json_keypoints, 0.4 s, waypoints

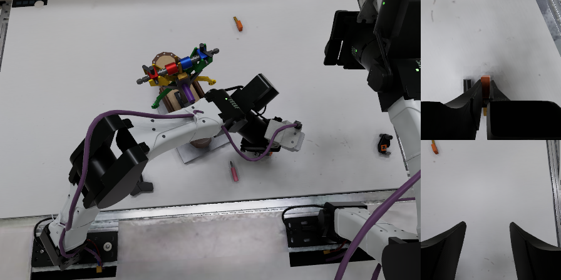R 351 -326 246, 81 -6 -58, -9 -100 -2, 59. L 203 -183 35, -31 -65 -69, -90 43 0, 11. Camera -30 -28 804, 33 -1 -94, -7 -100 -1
{"right": {"points": [254.2, -319.2, 315.8, 354.7, -287.2, 246.4, 348.0, -365.6, 245.1]}, "left": {"points": [240.3, -105.4, 118.0, 189.1, -176.6, 34.7, 216.7, -189.8, 34.6]}}

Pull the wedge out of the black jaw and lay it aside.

{"right": {"points": [254.2, -319.1, 315.8, 354.8, -286.5, 246.5, 348.0, -365.8, 245.2]}, "left": {"points": [242.1, -107.7, 144.3, 195.8, -181.5, 61.2, 213.8, -190.3, 61.4]}}
